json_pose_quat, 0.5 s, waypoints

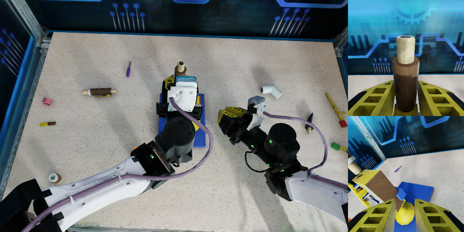R 369 -102 150, 76 63 -17, 53 -74 -41, 22. L 382 30 286, 100 1 1, 1 -100 -3, 26. Camera 34 34 826, 43 1 -90, 4 -100 1
{"right": {"position": [0.369, -0.102, 0.150], "rotation": [0.343, -0.759, -0.101, -0.544], "gripper": 0.022}, "left": {"position": [0.382, 0.030, 0.286], "rotation": [0.014, -0.704, 0.004, -0.710], "gripper": 0.026}}

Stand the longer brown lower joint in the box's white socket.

{"right": {"position": [0.369, -0.102, 0.149]}, "left": {"position": [0.381, 0.028, 0.276], "rotation": [0.002, -0.703, 0.005, -0.711], "gripper": 0.000}}
